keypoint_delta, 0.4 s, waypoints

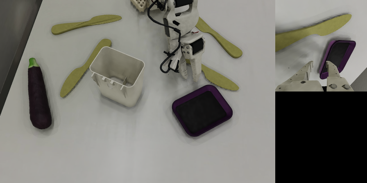R 107 459 254, 18 81 -55, 62 -53 -57, 21. Camera 495, -1 90 43, 100 1 0

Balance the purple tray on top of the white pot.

R504499470508499503485501497
